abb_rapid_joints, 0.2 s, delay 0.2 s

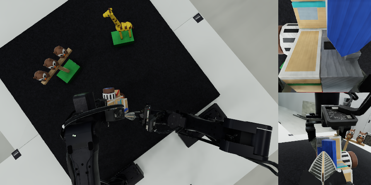R joints 45 90 18 76 -8 -13, 268 23 221, 61 79 7, 76 -61 21, 0. L joints -23 104 99 -72 3 94, 350 99 196, 17 -13 -98, -86 47 -21, 62. Camera 294 -49 833, 5 -3 -100, -57 -82 0
T_ROB_R: MoveAbsJ [45.3,90.3,18.4,75.8,-8.0,-12.6], vmax, fine, tool0;
T_ROB_R: g_MoveTo 0.0;
T_ROB_L: MoveAbsJ [-23.2,103.9,98.7,-72.0,3.1,94.3], vmax, fine, tool0;
T_ROB_L: g_MoveTo 62.4;

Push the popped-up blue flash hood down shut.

T_ROB_R: MoveAbsJ [39.6,98.3,24.5,78.4,-13.6,-12.1], vmax, fine, tool0;
T_ROB_L: MoveAbsJ [-23.1,103.9,98.6,-71.8,3.3,94.4], vmax, fine, tool0;
T_ROB_L: g_MoveTo 41.2;
